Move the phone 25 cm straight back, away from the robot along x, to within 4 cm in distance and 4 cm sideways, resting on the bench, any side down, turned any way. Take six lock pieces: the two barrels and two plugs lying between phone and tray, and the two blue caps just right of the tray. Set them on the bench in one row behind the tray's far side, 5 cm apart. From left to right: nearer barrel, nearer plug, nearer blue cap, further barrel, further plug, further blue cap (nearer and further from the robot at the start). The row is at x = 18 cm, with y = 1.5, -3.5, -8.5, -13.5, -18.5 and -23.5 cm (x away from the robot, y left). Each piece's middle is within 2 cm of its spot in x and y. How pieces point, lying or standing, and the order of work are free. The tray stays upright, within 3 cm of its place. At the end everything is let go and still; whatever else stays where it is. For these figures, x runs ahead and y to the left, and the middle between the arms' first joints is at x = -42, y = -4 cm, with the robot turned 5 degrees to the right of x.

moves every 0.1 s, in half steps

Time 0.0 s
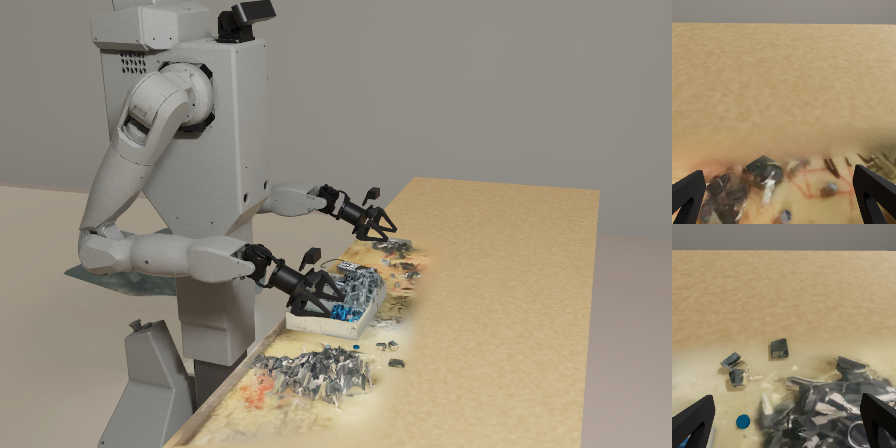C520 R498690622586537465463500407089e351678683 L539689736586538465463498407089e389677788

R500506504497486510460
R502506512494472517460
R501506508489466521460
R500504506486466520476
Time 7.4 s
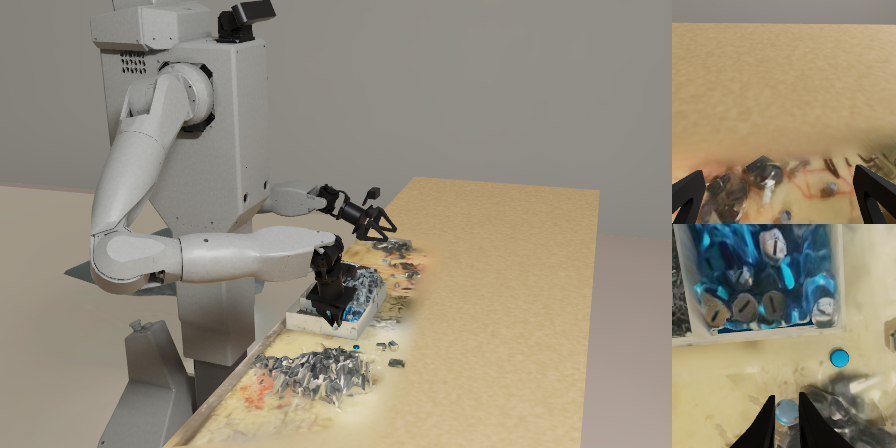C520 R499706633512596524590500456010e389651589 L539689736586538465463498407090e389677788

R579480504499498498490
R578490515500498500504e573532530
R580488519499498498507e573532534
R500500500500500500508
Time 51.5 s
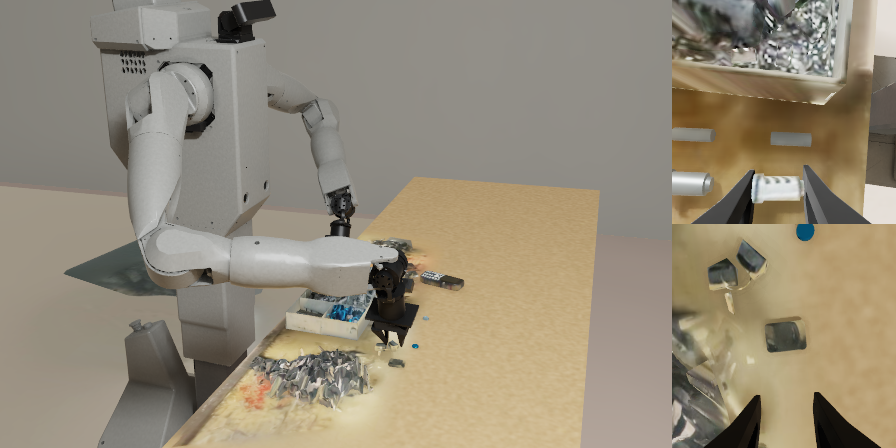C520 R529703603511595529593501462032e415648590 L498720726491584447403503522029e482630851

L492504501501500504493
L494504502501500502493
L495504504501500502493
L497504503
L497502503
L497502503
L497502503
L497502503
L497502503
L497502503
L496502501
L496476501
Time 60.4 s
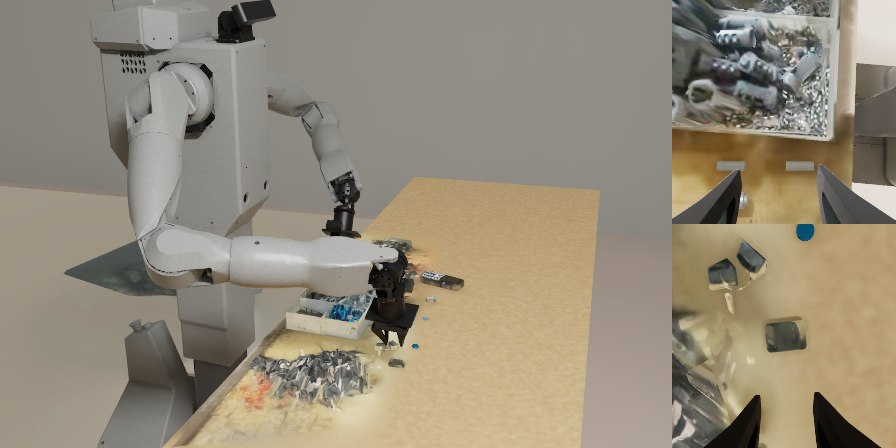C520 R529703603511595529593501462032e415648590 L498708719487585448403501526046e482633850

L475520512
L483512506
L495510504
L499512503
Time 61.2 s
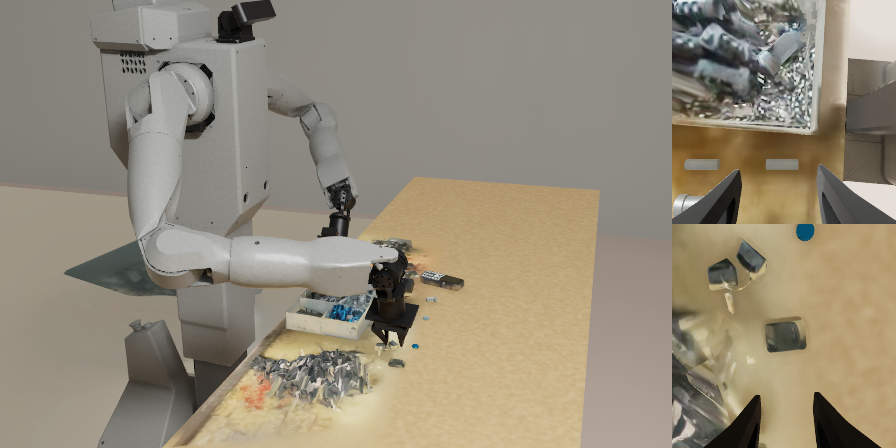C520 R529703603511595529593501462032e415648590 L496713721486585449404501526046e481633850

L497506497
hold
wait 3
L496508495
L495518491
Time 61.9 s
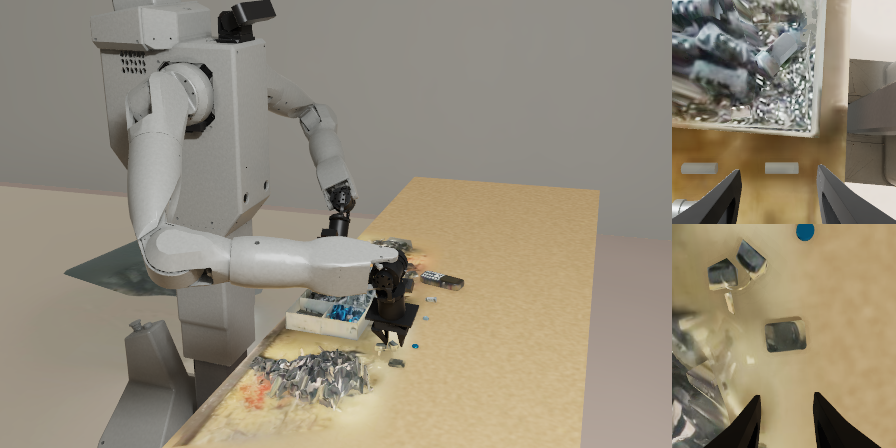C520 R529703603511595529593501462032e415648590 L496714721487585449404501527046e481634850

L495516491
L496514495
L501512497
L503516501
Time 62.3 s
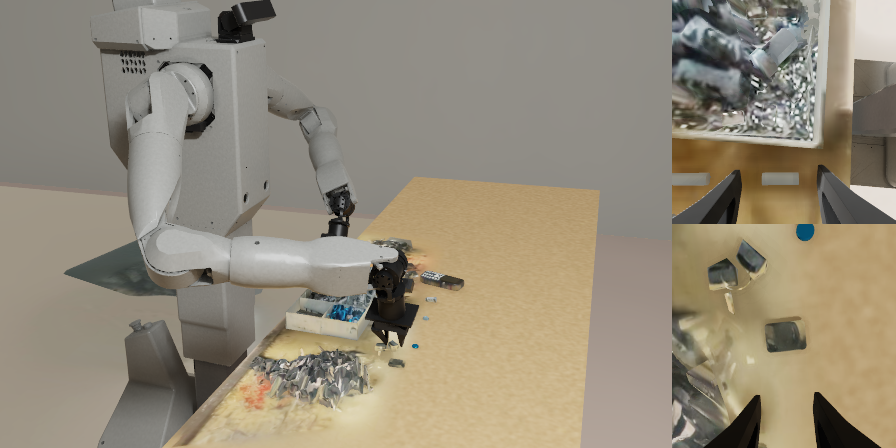C520 R529703603511595529593501462032e415648590 L495717720486585448404501527046e480636848

L498516501
L497516499
L499516498
L499510498
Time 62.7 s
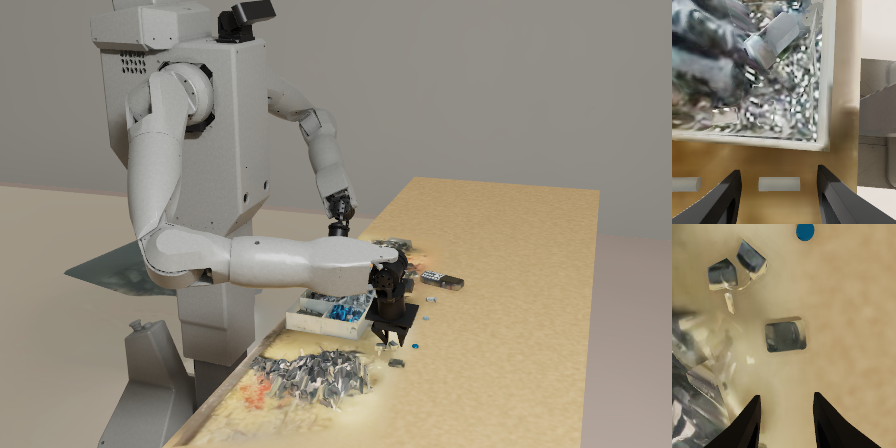C520 R529703603511595529593501462032e415648590 L495720720486585448404501527046e480638848

hold
hold
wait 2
L500502500500500500470
L500502500500500500470
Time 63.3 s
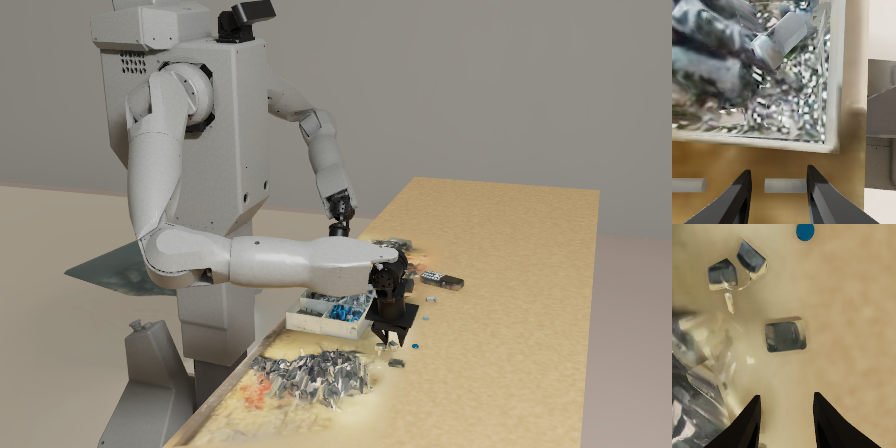C520 R529703603511595529593501462032e415648590 L496720719488584448403502526029e480638847

L498500501502500499483
L494500502501502502493
L494500502501502502493
L496500501501500502493
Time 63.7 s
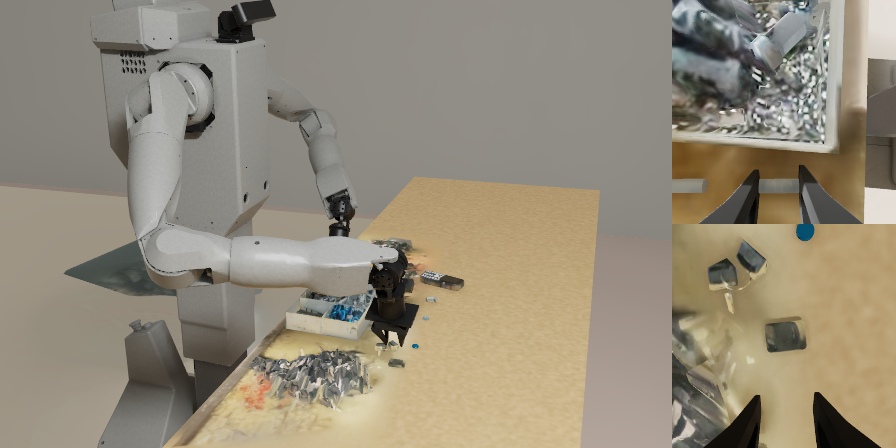C520 R529703603511595529593501462032e415648590 L496720719487584448404502527024e480638847

hold
hold
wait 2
L500474500
L500448500
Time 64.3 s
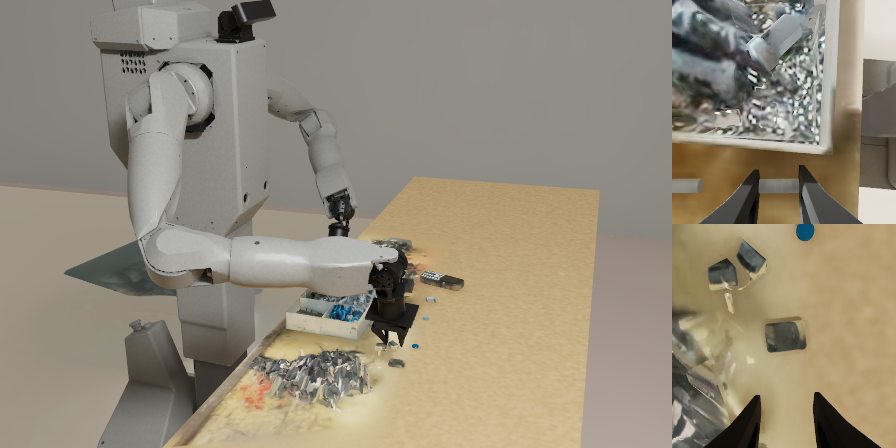C520 R529703603511595529593501462032e415648590 L494719719486585449404500527024e480637848

L515430494
L535428495
L565440484497498493490
L578458479500500494490
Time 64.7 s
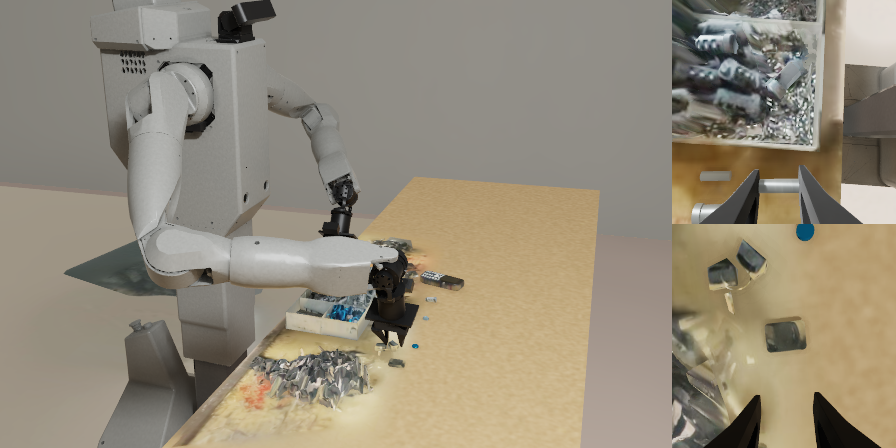C520 R529703603511595529593501462032e415648590 L498708718484585449404499528023e483634848

L583476477
L589484471
L588486467496498495490
L587490469
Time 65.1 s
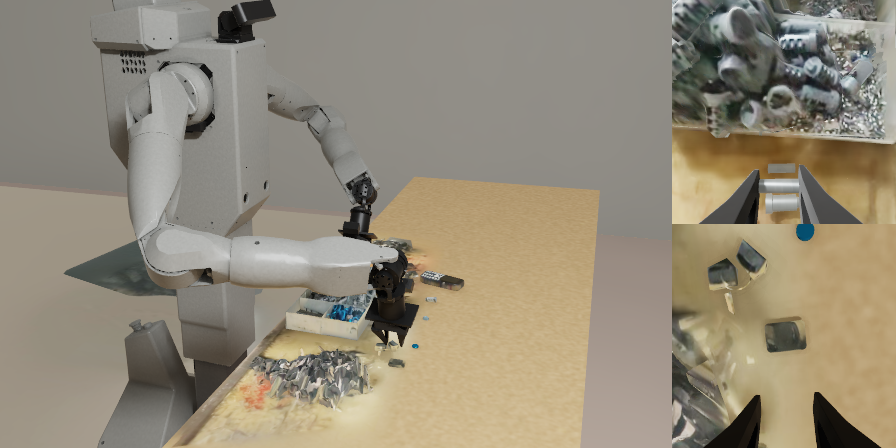C520 R529703603511595529593501462032e415648590 L512706715484585450404498527023e489636843

L586488467
L589488469
L588486467
L586486467e526520456
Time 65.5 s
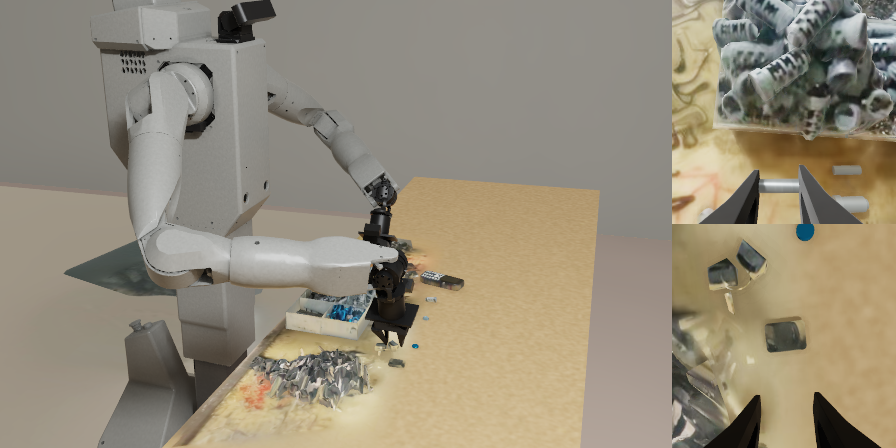C520 R529703603511595529593501462032e415648590 L526706710484585450404498527023e494638836

L585486464e527522453
L581490459
L575492450
L571494445
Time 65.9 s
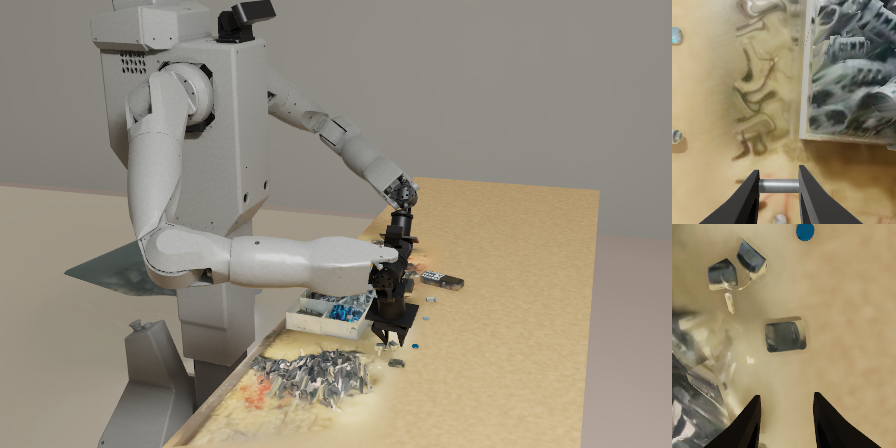C520 R529703603511595529593501462032e415648590 L540705703486585449404499526023e499642827

L564496437
L558496433
L555498430
L552500429
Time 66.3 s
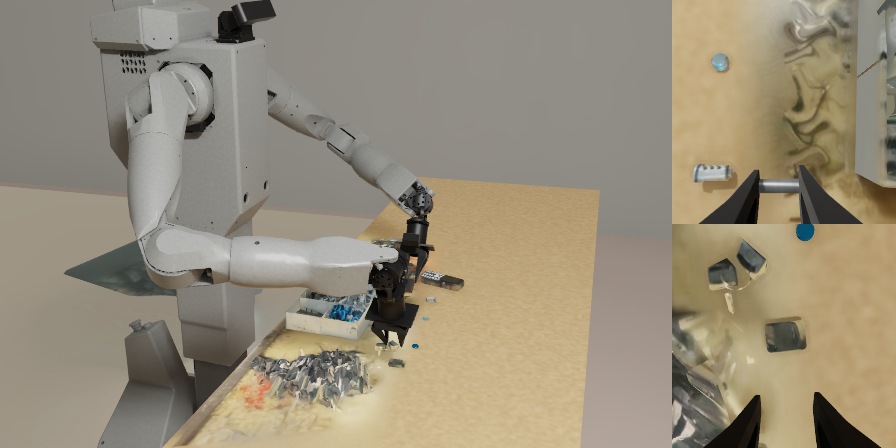C520 R529703603511595529593501462032e415648590 L549707692486585449404499526023e505646814

L550504430
L547506431
L532502454
L524512467
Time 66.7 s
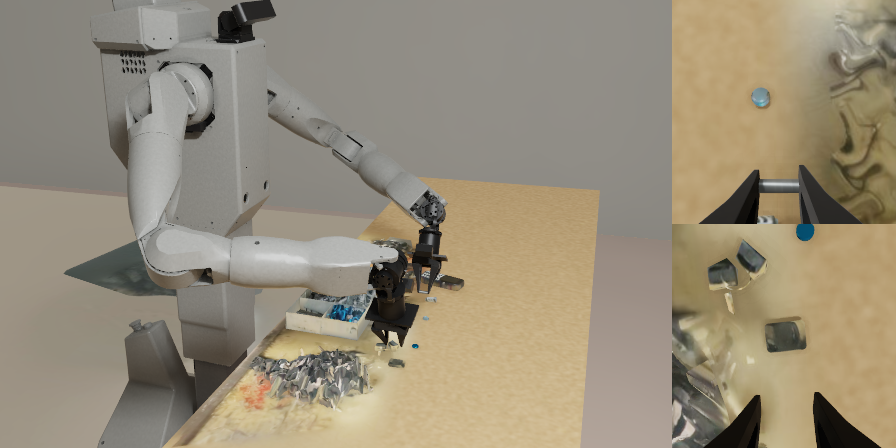C520 R529703603511595529593501462032e415648590 L555710682486584448404500527023e509648802

L521522477
L523528483e494518468
L518518485e495516474
L508516486
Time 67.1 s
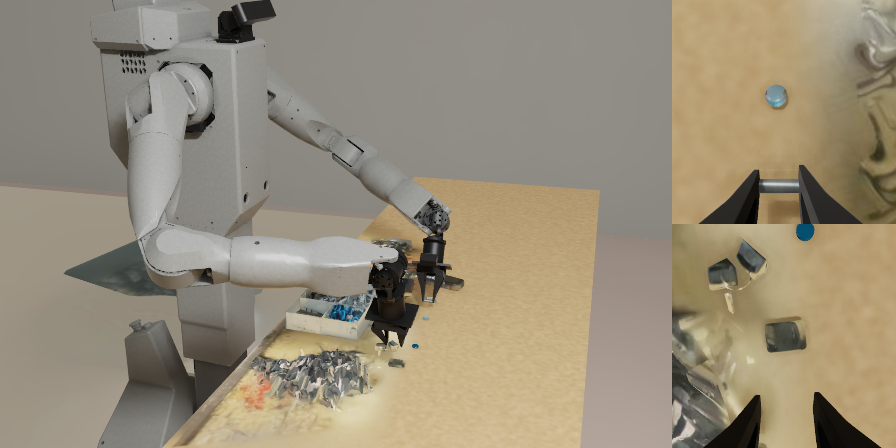C520 R529703603511595529593501462032e415648590 L558715680486585449404500527023e508650798

L505512492
L507510495
L508512499
L507510497
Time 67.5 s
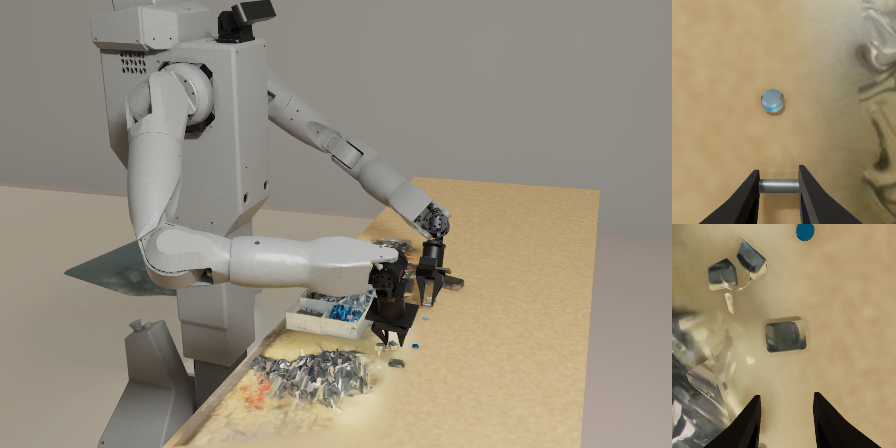C520 R529703603511595529593501462032e415648590 L558718679485585449404500527023e508652797

L506510498
L507510495
L507504497
L507498497
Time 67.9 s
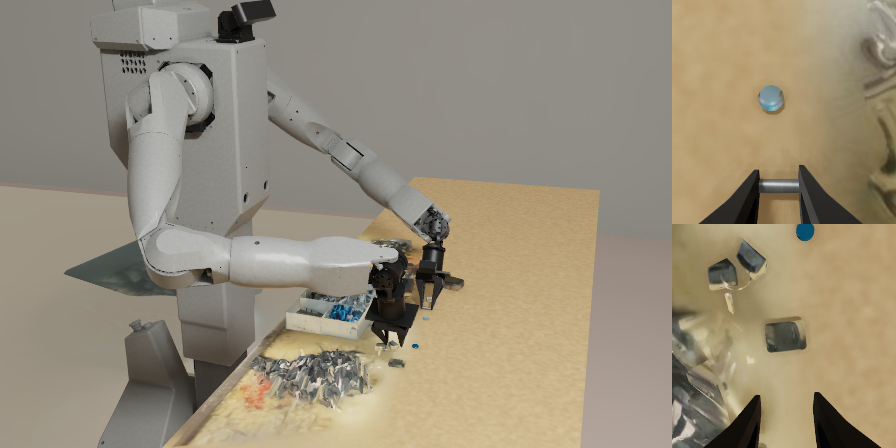C520 R529703603511595529593501462032e415648590 L558720679485585449404499527023e508652796

L507496497
L507496497
L507496497
L506496498
L504498499
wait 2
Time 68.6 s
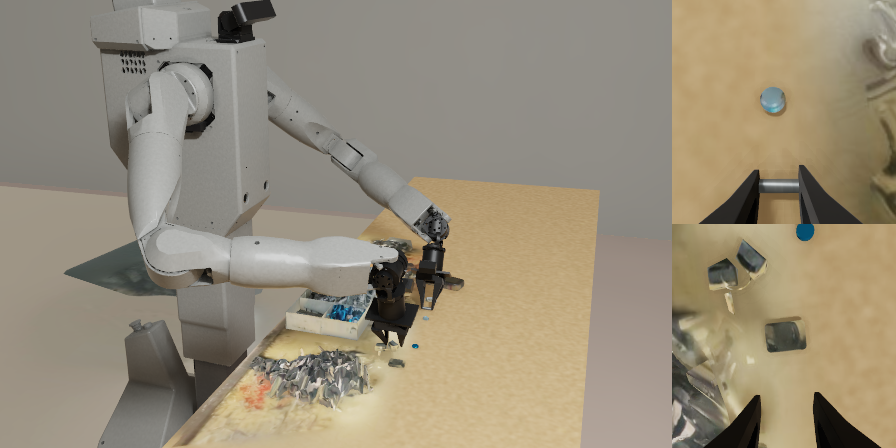C520 R529703603511595529593501462032e415648590 L558720679486585449404500527023e507652796

L500500500500500500525
L500500500500500500525
L500500500500500500519
hold
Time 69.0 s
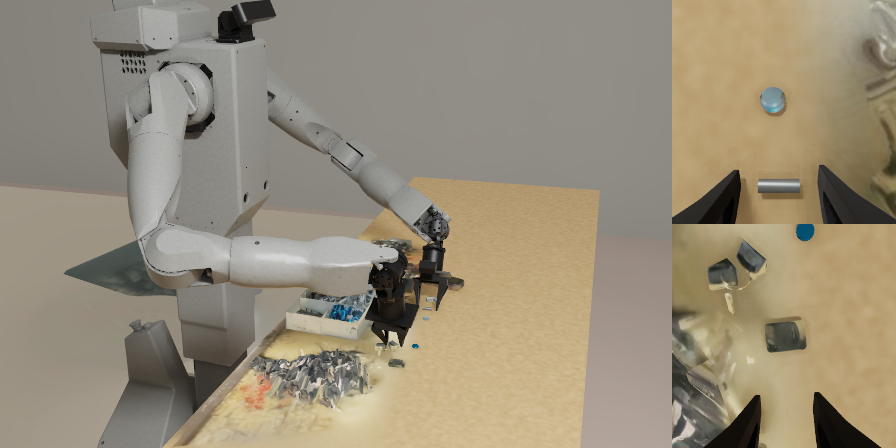C520 R529703603511595529593501462032e415648590 L558720679486585449404500527047e508652796

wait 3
L500474500
L500448500
L494434513500500500505
L492432529499498498505
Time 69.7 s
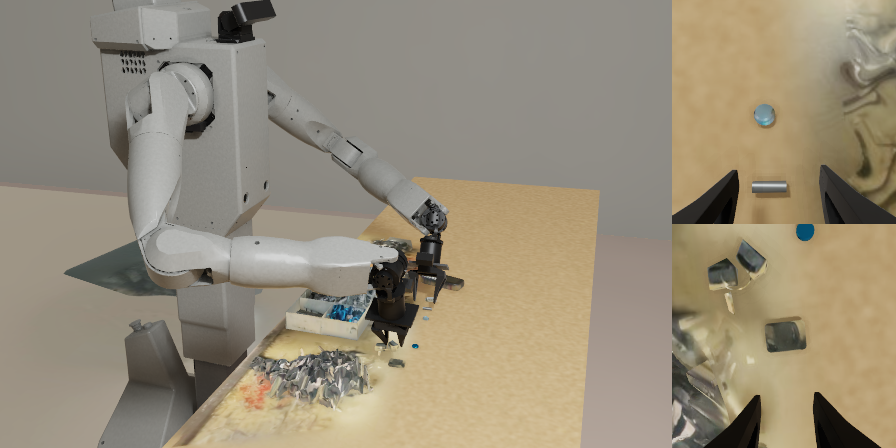C520 R529703603511595529593501462032e415648590 L556712679486584448404501528050e508651799

L484452553
L473474566
L463490572
L457498572
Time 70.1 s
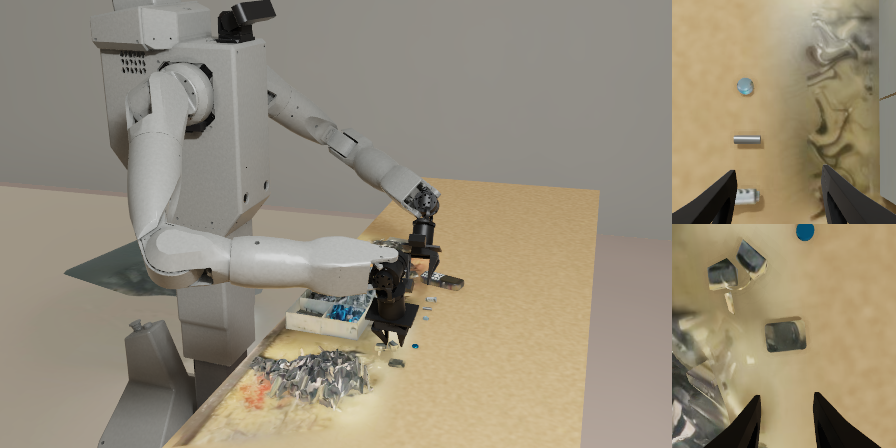C520 R529703603511595529593501462032e415648590 L551705689486584448404501527051e505647811

L457496568
L458494565
L460492564
L455494562
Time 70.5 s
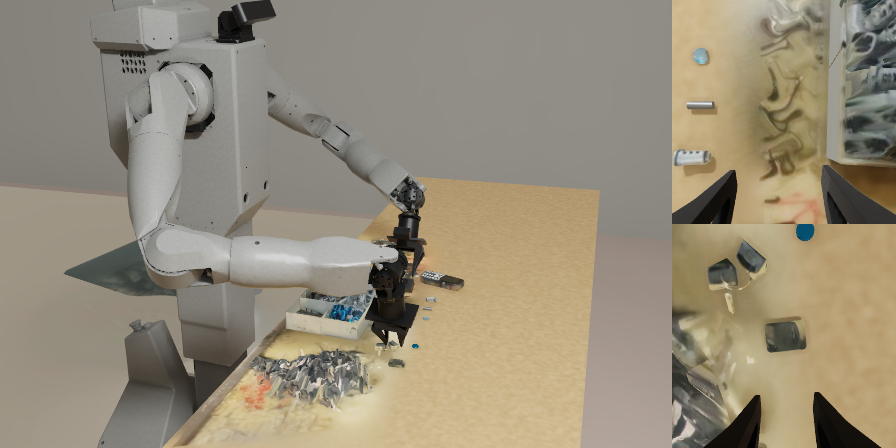C520 R529703603511595529593501462032e415648590 L542704700486584448404501527051e500644824

L448500560
L445502557
L441502552e458488554
L440502550e460488552
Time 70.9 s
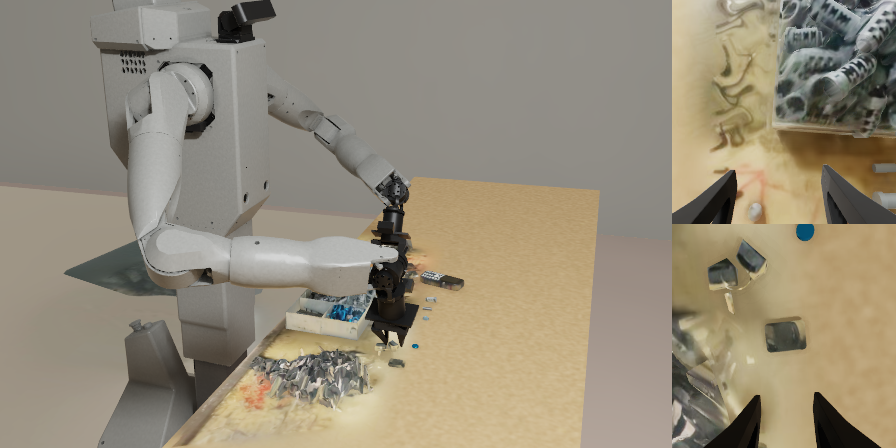C520 R529703603511595529593501462032e415648590 L532703709487584448404502527051e493641834

L437508547
L433510549
L435510548
L442510543
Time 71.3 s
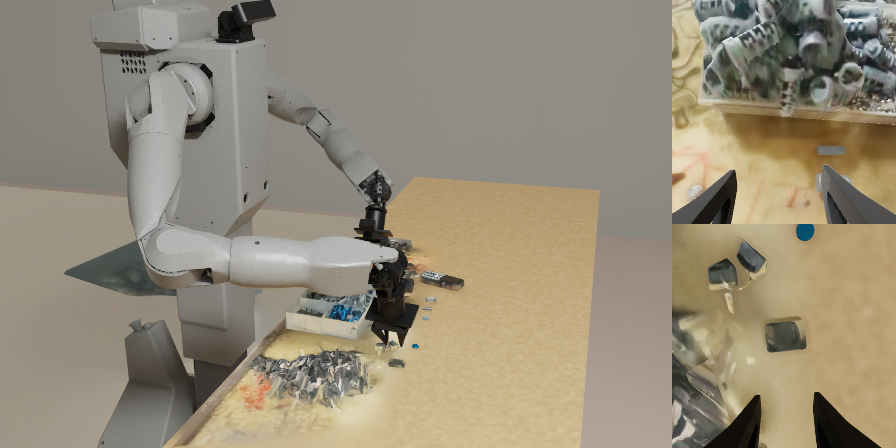C520 R529703603511595529593501462032e415648590 L520705717487585448404501527051e487638843

L461508532
L472512523
L477516517
L478518515
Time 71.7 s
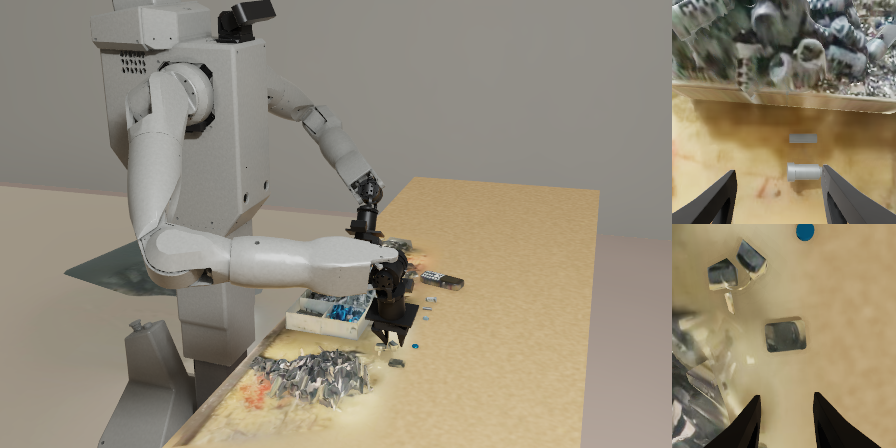C520 R529703603511595529593501462032e415648590 L515708721487585448404501526051e483636847

L479518517
L488512513
L492510507
L499512503
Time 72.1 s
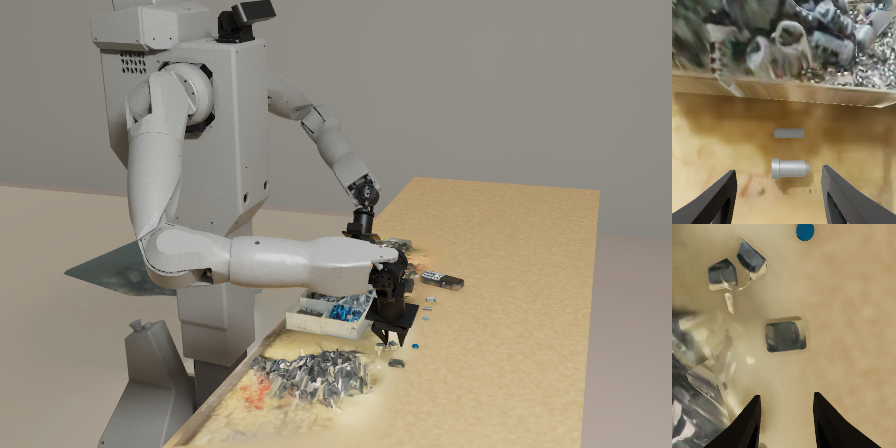C520 R529703603511595529593501462032e415648590 L513710722487585448404501526051e482635848

L500514500
L498516501
L499518503
L498512501
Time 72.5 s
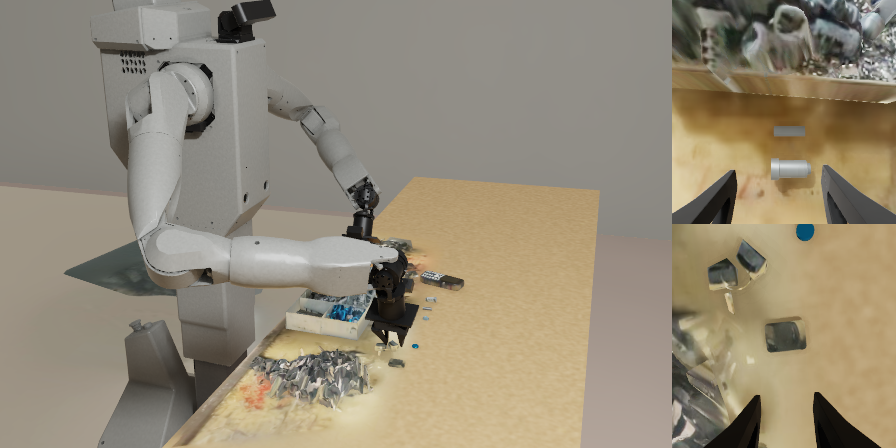C520 R529703603511595529593501462032e415648590 L513713723487585449404501526051e482636848

L498506501
hold
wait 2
L490508497
L485514495
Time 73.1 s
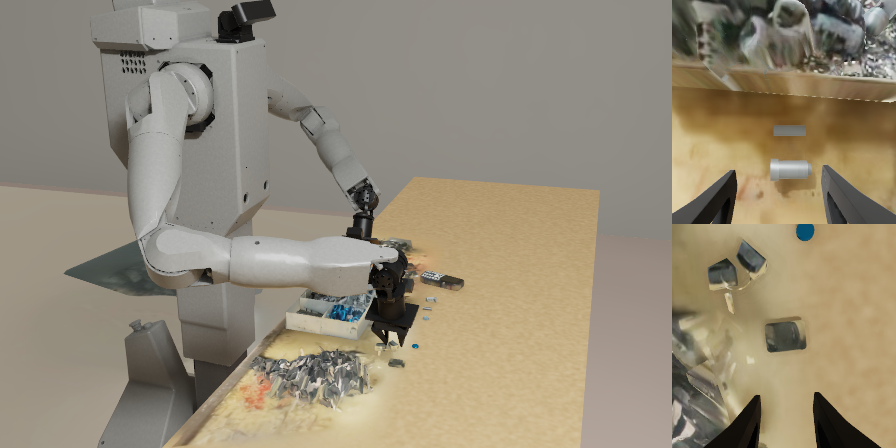C520 R529703603511595529593501462032e415648590 L513714723487585449404501526051e482636847

L483512496
L490514497
L500514500
L502516499
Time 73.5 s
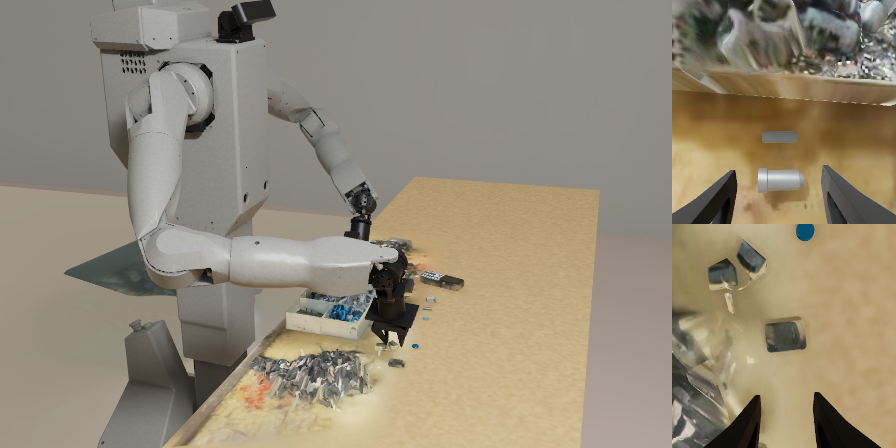C520 R529703603511595529593501462032e415648590 L511716722487585449404501526051e481638847

L498516501
L497518499
L498518501
L500512500
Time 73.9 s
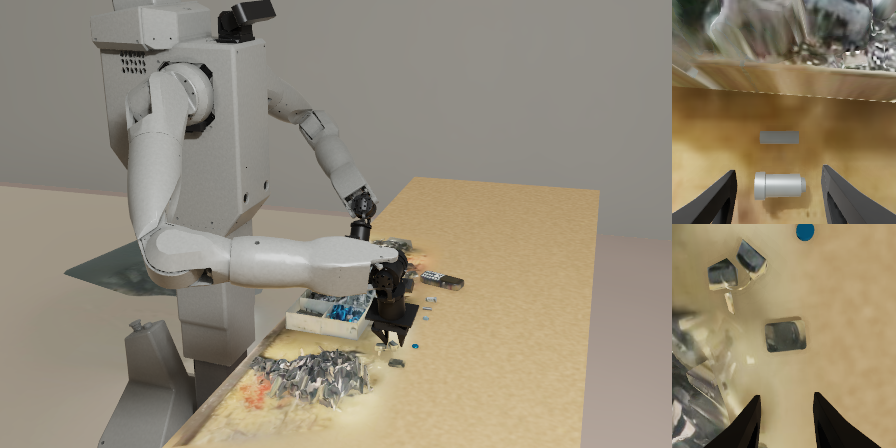C520 R529703603511595529593501462032e415648590 L511719722487585449404501526051e481639846

L498504501
hold
hold
hold
L500500500500502500470
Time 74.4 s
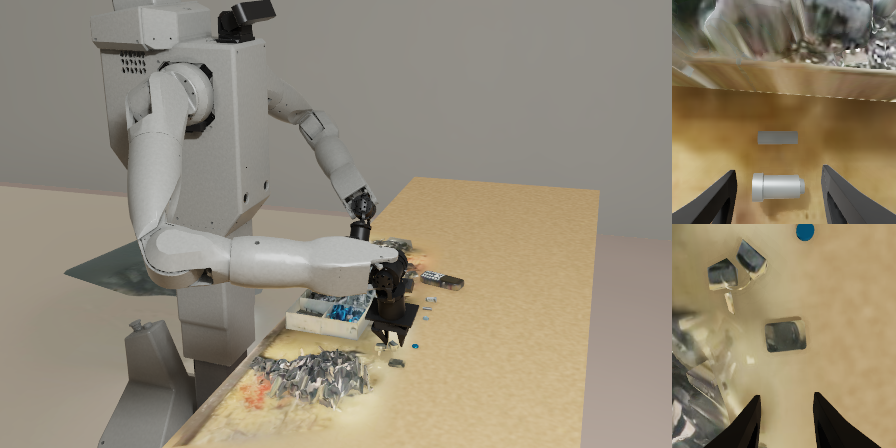C520 R529703603511595529593501462032e415648590 L511720722487585449404501527045e480639846

L500500500500502500470
L500500500500500500482
L500500500500500500493
L501500502501500502493
L500500500500500500493
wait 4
L500474500
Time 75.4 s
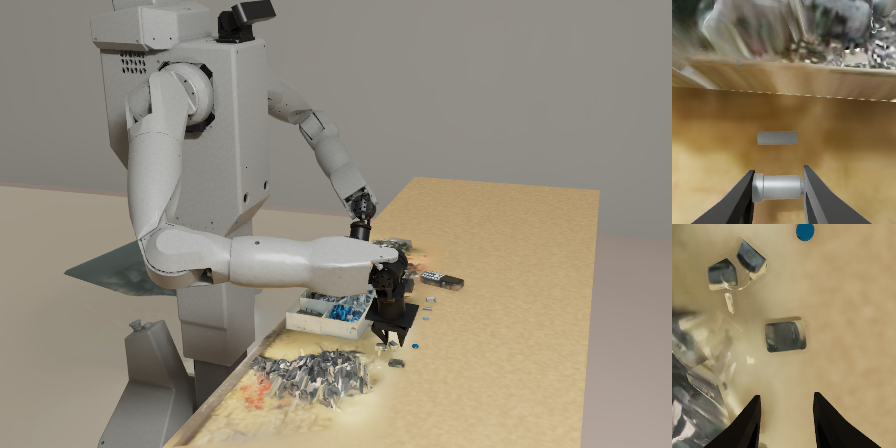C520 R529703603511595529593501462032e415648590 L511720722487585448404501527029e481639846

L500448500
L511432494
L528426489
L549444477
